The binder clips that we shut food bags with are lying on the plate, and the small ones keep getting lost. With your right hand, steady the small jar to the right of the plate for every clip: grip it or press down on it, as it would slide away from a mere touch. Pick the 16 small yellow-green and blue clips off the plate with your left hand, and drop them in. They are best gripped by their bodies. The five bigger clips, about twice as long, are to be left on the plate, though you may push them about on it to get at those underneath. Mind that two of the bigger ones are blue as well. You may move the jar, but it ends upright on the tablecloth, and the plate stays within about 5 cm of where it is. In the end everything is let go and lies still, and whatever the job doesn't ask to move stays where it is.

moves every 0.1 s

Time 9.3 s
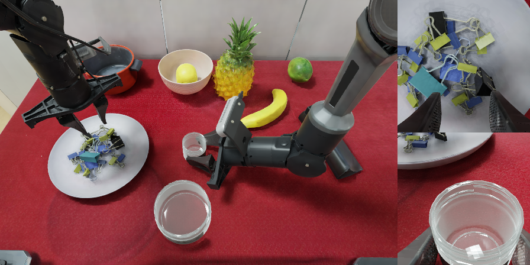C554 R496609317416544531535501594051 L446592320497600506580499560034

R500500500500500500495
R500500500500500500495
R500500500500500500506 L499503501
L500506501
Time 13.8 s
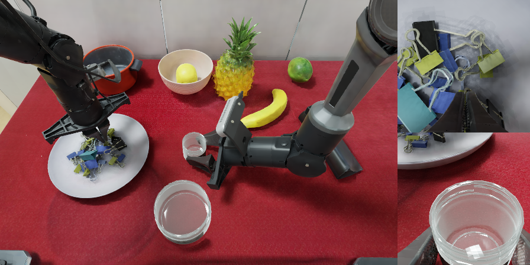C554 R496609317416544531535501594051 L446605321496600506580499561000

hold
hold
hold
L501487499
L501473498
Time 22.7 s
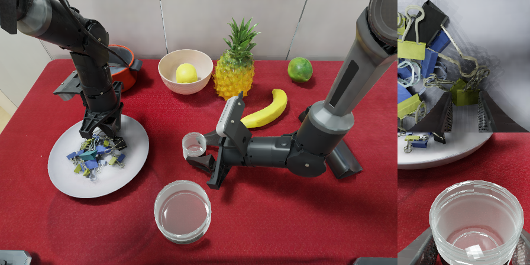C554 R496609317416544531535501594051 L448611329495599488516512598018

L501485502500500500495
L501472503500500500505
L502461504
L502455505
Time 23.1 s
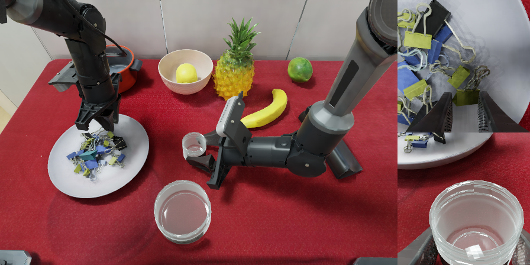C554 R496609317416544531535501594051 L449603330495599488516512598018

L501468503
L500482501
L500493500
L500495501
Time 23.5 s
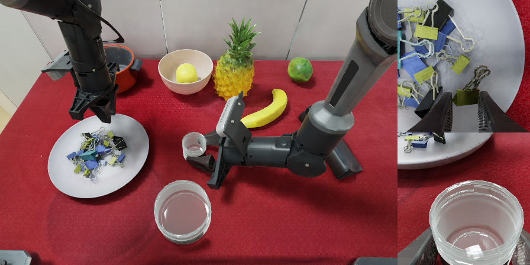C554 R496609317416544531535501594051 L449598330495599488517513598018

L500496502
L500497501
hold
hold
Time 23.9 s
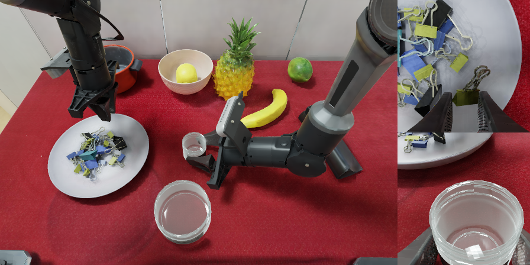C554 R496609317416544531535501594051 L449597331495599488517512598018

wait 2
L513494495501505497500
L527489490501510495500
L524491491500509496500
L525495489500513494500
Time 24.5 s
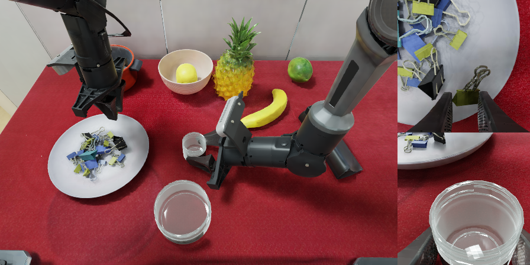C554 R496609317416544531535501594051 L454594329497599490523510597018

L526496489500516492500
L530496489502521490500
L533499487502522489500
L534501487503523489500
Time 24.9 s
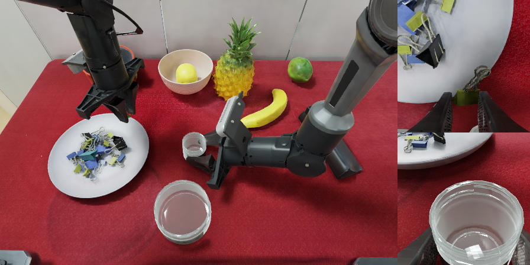C554 R496609317416544531535501594051 L464592326505599491546506589018

L534501488504523489500
L533501488505523489500
L533502488505522489500
L533502488506522490500
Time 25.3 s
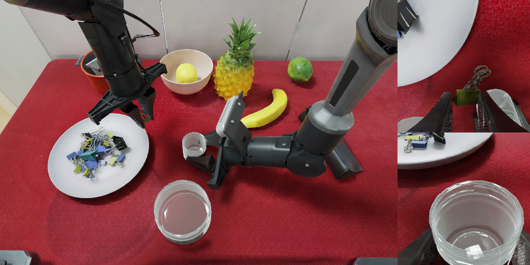C554 R496609317416544531535501594051 L474592322514599493567496574018

L533503489506522490500
L533503489507522490500
L533503489507522490500
L532504489508521490500
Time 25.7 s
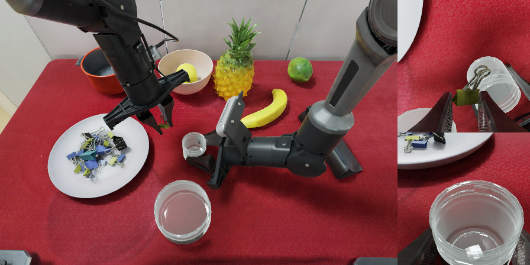C554 R496609317416544531535501594051 L483593319522597494580485558018

L529504490507519491500
L523504492506515493500
L519504494505511494500
L515505495504508496500
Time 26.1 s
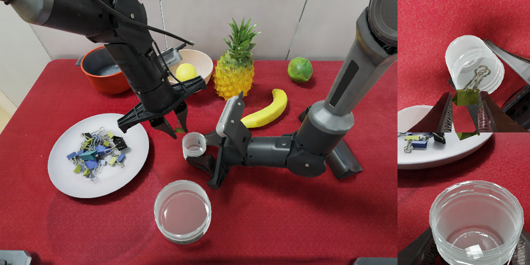C554 R496609317416544531535501594051 L490593316529596496588475540018

L513506496503506497500
L511506496503505497500
L510507496502505497500
L510508496502504498500
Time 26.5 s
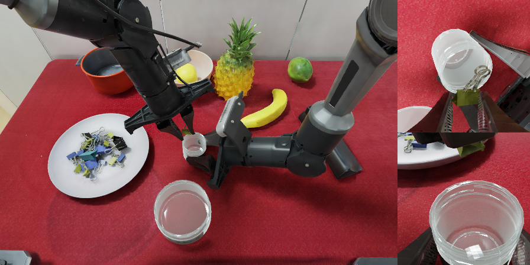C554 R496609317416544531535501594051 L494593315532595497590470533018

L510508496502504498500
L508507496502503498500
L505507497
L503507498
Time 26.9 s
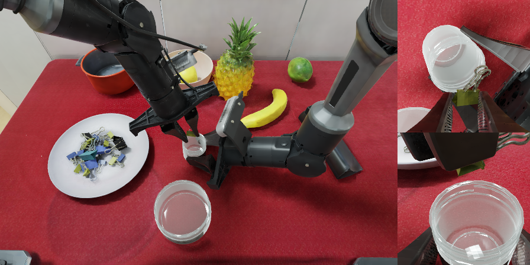C554 R496609317416544531535501594051 L496593314534594498590468529018

L502506499
L501506499
L501506499
L501506499
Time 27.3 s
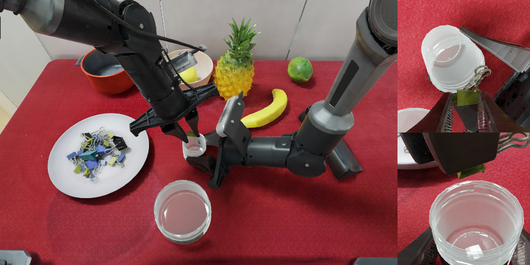C554 R496609317416544531535501594051 L497594314534594498590468529018

L501505499
L500503499
hold
hold
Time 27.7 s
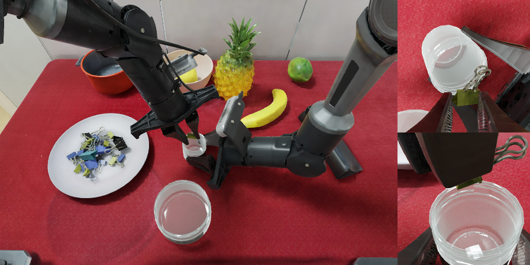C554 R496609317416544531535501594051 L497595314534594498590468529018

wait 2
L501503500
L503506500
L503508499
L503509499
L503508499
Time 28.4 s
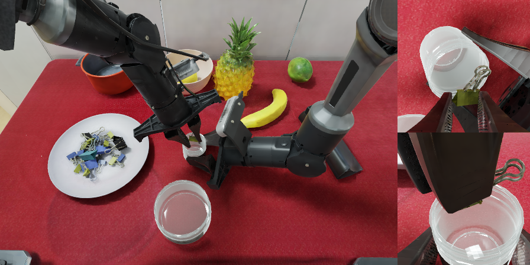C554 R496609317416544531535501594051 L498597313534594498590468529018

L503508499500500501500
L502505499
L501503500
hold
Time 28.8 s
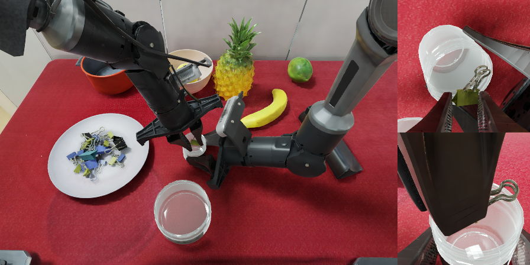C554 R496609317416544531535501594051 L498599313533594497591469529018

hold
hold
hold
hold
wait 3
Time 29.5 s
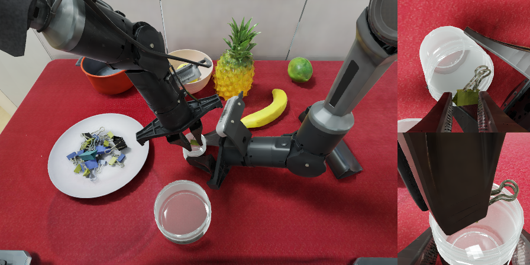C554 R496609317416544531535501594051 L498600313533594498591469529018

hold
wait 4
L501499501500500499514
L501499500500500499512
L500499500500500500506
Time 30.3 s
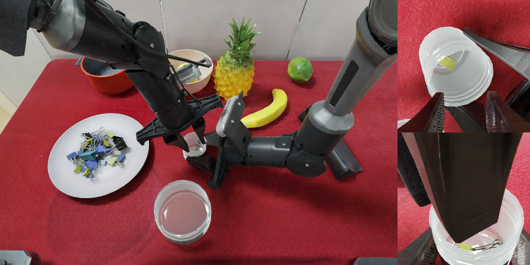C554 R496609317416544531535501594051 L498599313533594498591469529029

hold
hold
hold
L487495504502506501500
